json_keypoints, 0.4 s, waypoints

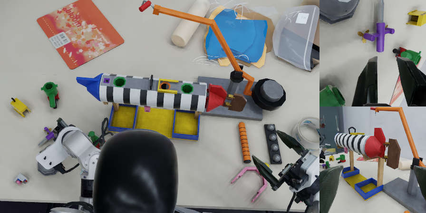R 207 -258 191, 68 70 21, 71 -70 0, 81. L 290 254 59, 50 52 -69, 44 54 72, 21. Camera -101 -28 893, 50 1 -87, 3 -100 0
{"right": {"points": [125.4, -342.0, 165.7, 171.4, -222.8, 190.7, 243.5, -293.4, 190.7]}, "left": {"points": [230.4, 191.7, 142.1, 299.2, 265.3, 73.7, 281.1, 242.7, 43.9]}}

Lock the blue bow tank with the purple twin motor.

{"right": {"points": [124.9, -342.4, 165.5, 170.7, -222.9, 190.2, 243.4, -294.2, 190.2]}, "left": {"points": [231.6, 185.8, 138.7, 301.5, 257.4, 69.4, 283.1, 235.5, 40.3]}}
